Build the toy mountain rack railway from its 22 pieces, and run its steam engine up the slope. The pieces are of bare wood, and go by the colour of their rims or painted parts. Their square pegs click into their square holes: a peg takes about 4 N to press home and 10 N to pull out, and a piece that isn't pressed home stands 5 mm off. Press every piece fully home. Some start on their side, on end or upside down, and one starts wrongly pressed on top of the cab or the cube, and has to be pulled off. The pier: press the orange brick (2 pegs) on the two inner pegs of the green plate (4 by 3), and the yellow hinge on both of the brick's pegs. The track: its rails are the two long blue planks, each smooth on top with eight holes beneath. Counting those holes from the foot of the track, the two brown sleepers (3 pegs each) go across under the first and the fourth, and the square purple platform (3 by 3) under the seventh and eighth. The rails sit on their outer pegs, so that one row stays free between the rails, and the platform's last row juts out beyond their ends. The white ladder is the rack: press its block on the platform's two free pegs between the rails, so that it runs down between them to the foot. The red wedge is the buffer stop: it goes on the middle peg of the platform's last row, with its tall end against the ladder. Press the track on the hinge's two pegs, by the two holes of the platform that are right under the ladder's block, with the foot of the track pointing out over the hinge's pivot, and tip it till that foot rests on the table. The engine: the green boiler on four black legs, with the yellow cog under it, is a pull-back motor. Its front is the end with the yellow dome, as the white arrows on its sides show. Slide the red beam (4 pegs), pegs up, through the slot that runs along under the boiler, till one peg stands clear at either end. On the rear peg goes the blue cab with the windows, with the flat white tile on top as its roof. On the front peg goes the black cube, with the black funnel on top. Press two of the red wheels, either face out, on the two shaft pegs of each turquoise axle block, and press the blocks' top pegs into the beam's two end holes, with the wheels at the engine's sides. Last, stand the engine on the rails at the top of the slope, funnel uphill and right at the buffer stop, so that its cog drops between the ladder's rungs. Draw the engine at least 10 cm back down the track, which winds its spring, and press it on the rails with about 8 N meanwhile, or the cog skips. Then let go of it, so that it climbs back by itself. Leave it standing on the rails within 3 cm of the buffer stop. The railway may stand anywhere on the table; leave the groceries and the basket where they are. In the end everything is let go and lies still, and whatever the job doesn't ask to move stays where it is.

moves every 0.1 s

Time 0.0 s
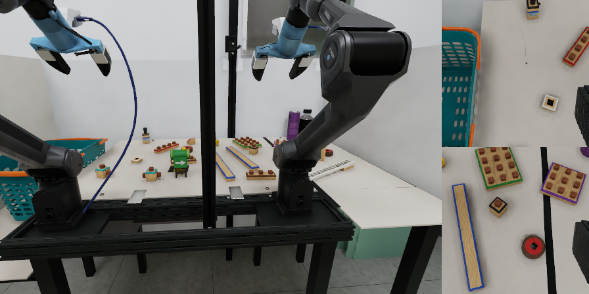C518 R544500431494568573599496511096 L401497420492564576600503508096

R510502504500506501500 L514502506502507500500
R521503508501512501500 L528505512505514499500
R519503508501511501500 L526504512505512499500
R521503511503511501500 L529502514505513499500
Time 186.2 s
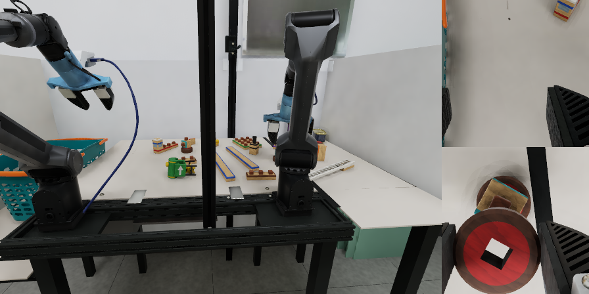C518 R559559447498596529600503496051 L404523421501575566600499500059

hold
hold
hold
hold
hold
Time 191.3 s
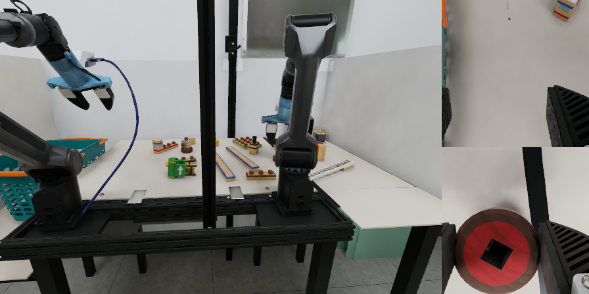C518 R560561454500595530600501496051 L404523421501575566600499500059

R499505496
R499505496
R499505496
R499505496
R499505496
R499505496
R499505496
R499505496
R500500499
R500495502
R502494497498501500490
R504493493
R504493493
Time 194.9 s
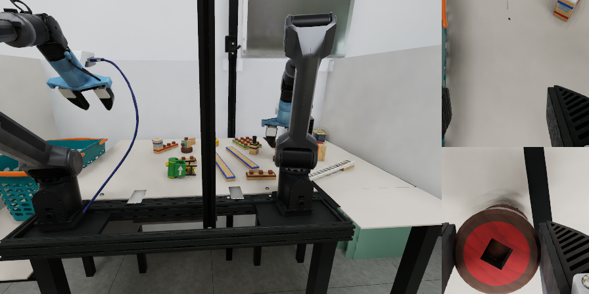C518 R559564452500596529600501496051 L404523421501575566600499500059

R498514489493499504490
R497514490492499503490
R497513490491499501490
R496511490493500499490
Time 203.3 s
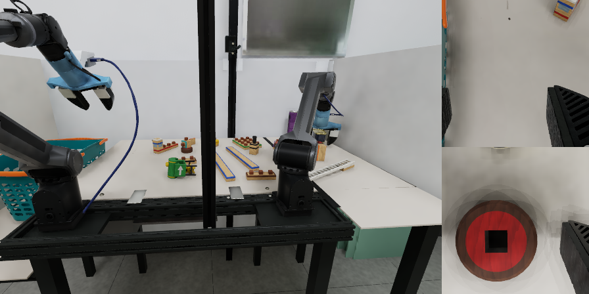C518 R619576502515592537592501460079 L404523421501575566600499500059

R498505501
R498505501
R498505501
R498504500
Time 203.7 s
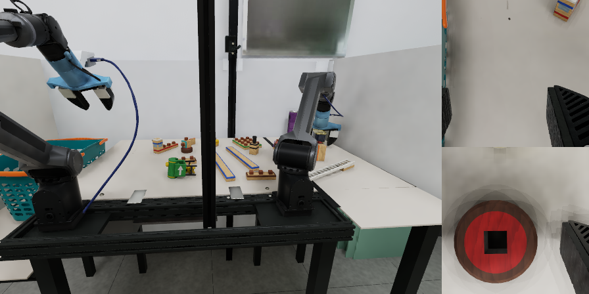C518 R619576502515592537592501461079 L404523421501575566600499500059

R498502500
R499501501
hold
hold
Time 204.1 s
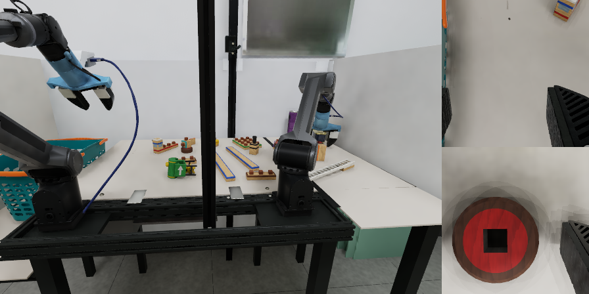C518 R619577502515592536592501461079 L404523421501575566600499500059

hold
R500498501
R500498501
R500498501
R501498501
R501498501
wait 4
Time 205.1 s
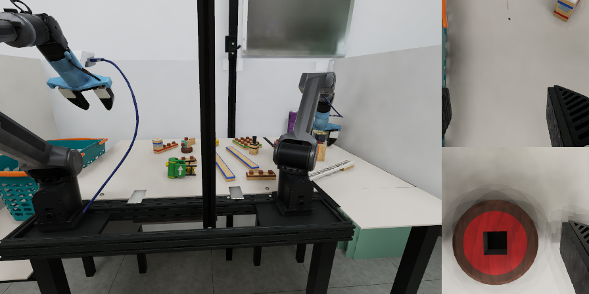C518 R619577502515592537592501461079 L404523421501575566600499500059

R499500499500500501460
R499500499500500501460
R499501499500500500460
R499501499499500500460
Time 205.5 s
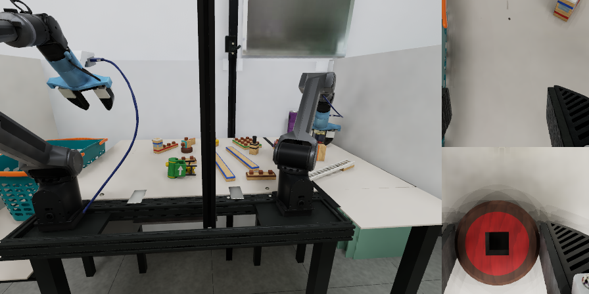C518 R619577502515592537592501461051 L404523421501575566600499500059

R500500499500500500460
R501501499500500500460
R500501499
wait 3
R496482500502499499490
R492464501503499498490
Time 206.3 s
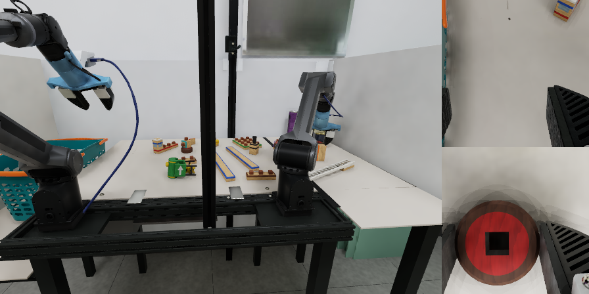C518 R619577502515592537592501461051 L404523421501575566600499500059

R480450502505497497490
R469443502506495497490
R456449501505492498490
R448458499503491499490
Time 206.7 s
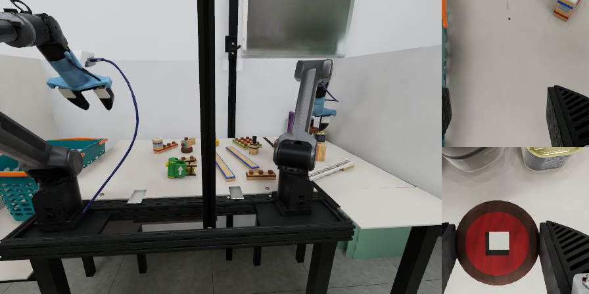C518 R609558503516588545595500467051 L404523421501575566600499500059

R449471497501491499490
R452479496500491500490
R457484496500492500490
R459486495500493500490
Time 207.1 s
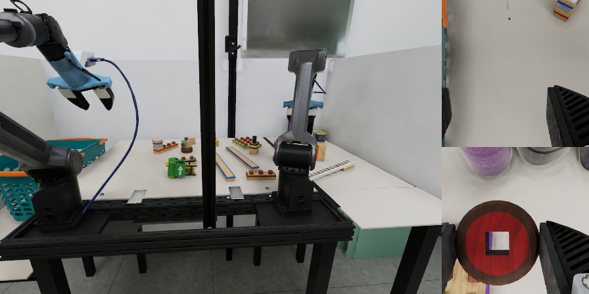C518 R594551503511588547597500477051 L404523421501575566600499500059

R458487495500492500490
R458488495500492500490
R457489495500492500490
R457490494500491500490
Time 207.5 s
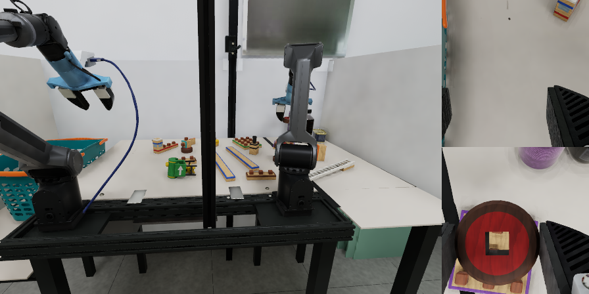C518 R579547502506587548599500487051 L404523421501575566600499500059

R458492494499491500490
R458493493499491500490
R457494492499491500490
R457494492499491500490
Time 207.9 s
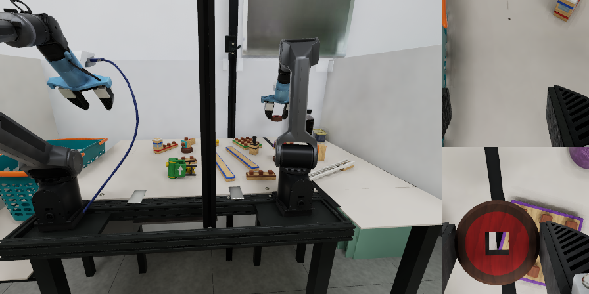C518 R566545500501588548600500497051 L404523421501575566600499500059

R457495491499491500490
R458496491499490500490
R459497491499490500490
R458498490499490500490
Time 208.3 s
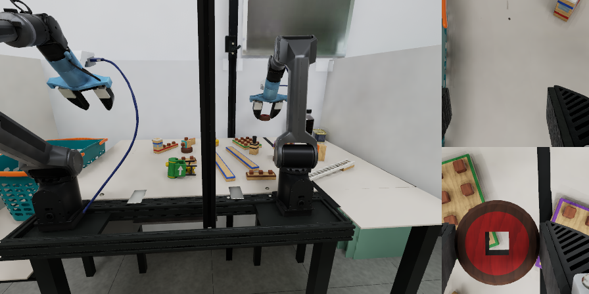C518 R551544498495588548600501509051 L404523421501575566600499500059

R457498490499490500490
R457498489499490500490
R458499489499490500490
R458500488499490500490
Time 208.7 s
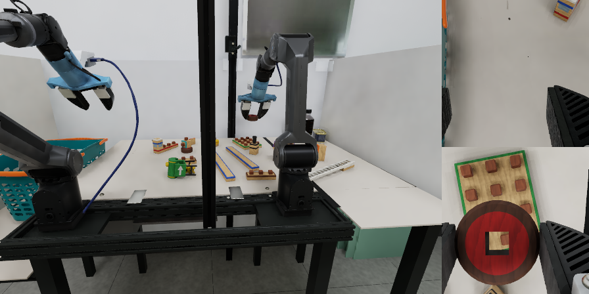C518 R535543495489588546597501522051 L404523421501575566600499500059

R459500488499490500490
R459501488499490500490
R459501488499489499490
R459502488499489499490
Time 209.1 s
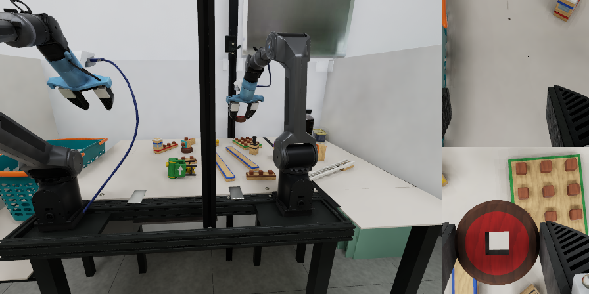C518 R522544492484588544594501533051 L404523421501575566600499500059

R458502488499489499490
R459503487498489499490
R460504487498490499490
R460505488498490499490
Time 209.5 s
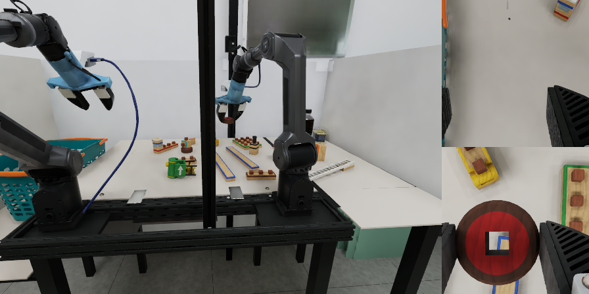C518 R506545487478589539589502546051 L404523421501575566600499500059

R459504489499490499490
R459504490499490499490
R460504489499490499490
R460505488499490499490
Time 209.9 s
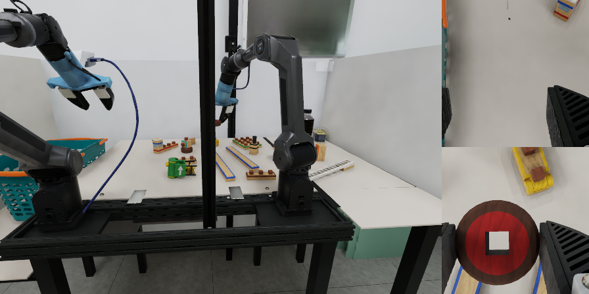C518 R493547482473590535582502557051 L404523421501575566600499500059

R460506488499490499490
R460507488499490499490
R463508489499491499490
R468508490499492499490
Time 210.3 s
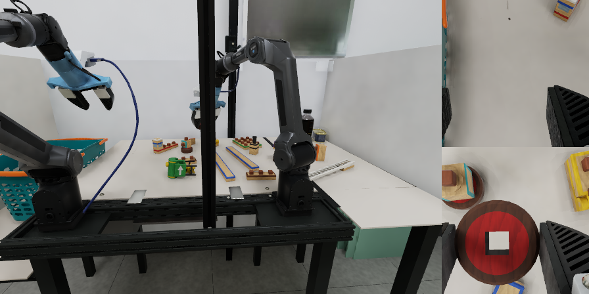C518 R480550478470590531575502566051 L404523421501575566600499500059

R474506492499494499490
R480507494500495499490
R485508496500497499490
R489508498500498499490
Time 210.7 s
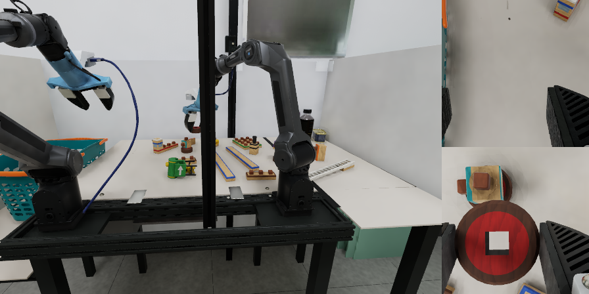C518 R473553474470591527571503570051 L404523421501575566600499500059

R491508500
R492506501500499500490
R492505502
R492506501
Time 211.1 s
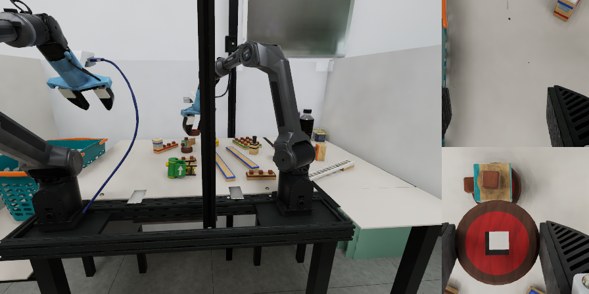C518 R472556473470592526570503571051 L404523421501575566600499500059

R491505501501499500490
R492503502
R495502503
R497500504
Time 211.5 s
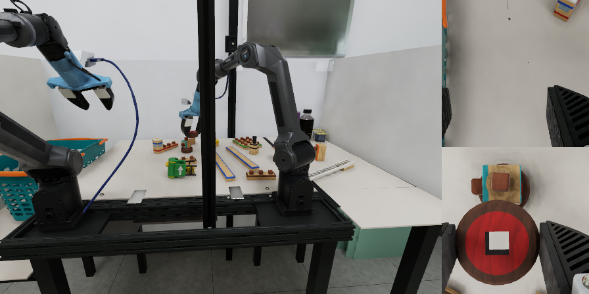C518 R470557473470592525569503572051 L404523421501575566600499500059

R498499504
R498499504
R498499504
R498499503
R498498503
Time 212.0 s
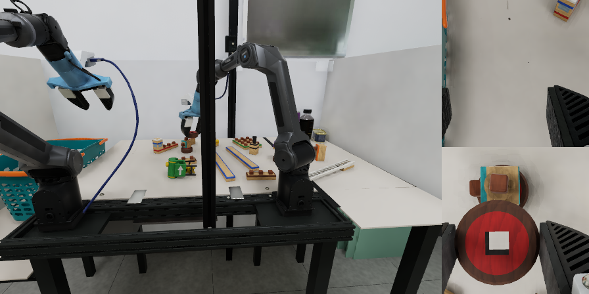C518 R470557473470592526569502572051 L404523421501575566600499500059

R499498502
R499498501
hold
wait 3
R496500505
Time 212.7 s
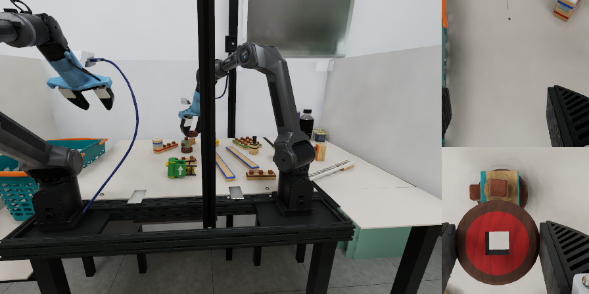C518 R469557474470591527569502572051 L404523421501575566600499500059

R492500510
R490501512
R492502510
R496503505
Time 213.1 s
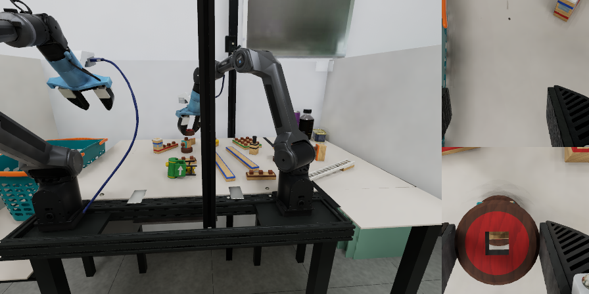C518 R465557479469591528569502572051 L404523421501575566600499500059

R497503504
R497503503
R497503504
R497503503
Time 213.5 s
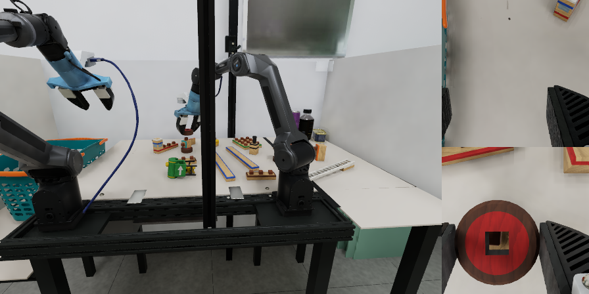C518 R463557481469591528569502572051 L404523421501575566600499500059

R499504500
R500505498
R500505496
R499505495
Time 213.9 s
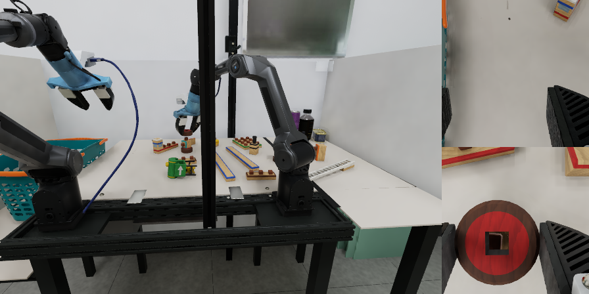C518 R463558482469591528569502572051 L404523421501575566600499500059

R500504495
R501503496
R502503497
R503503498
R502503497
R502503497
R502503498
R502503498
R502503498
R502503498
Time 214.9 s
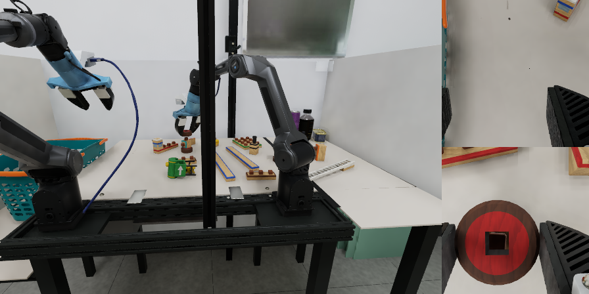C518 R462558481469591527569502572051 L404523421501575566600499500059

R502502498
hold
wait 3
R500500499
R500501497
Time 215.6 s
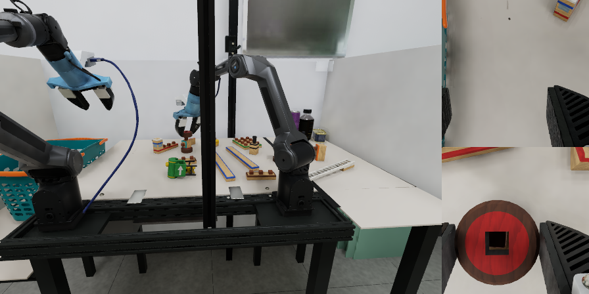C518 R463559480470592526569502572051 L404523421501575566600499500059

R499501497
R498500499
R497499501
R497500501501500500490
